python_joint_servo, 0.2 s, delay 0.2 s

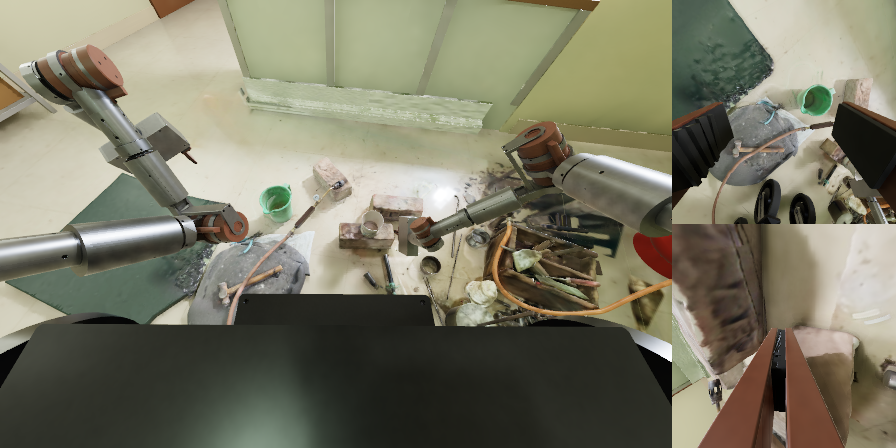R joints -28 78 -40 -74 16 49 -141, 579 -270 87, 56 11 -82, -82 -2 -57, 0. L joints -132 -107 74 -120 34 135 -18, 589 442 465, 30 -1 -95, 60 -77 19, 72. Torso joints 10. Base. Camera 154 -1 930, 48 0 -88, 1 -100 1
right.servo_j([-0.496, 1.362, -0.691, -1.297, 0.285, 0.855, -2.462])
right.gripper.move(0.000)
left.servo_j([-2.301, -1.864, 1.289, -2.093, 0.590, 2.353, -0.307])
left.gripper.move(0.072)
torso.move(0.010)
base.move(0.000, 0.000, 0.000)

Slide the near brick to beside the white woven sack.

right.servo_j([-0.488, 1.380, -0.680, -1.307, 0.308, 0.880, -2.466])
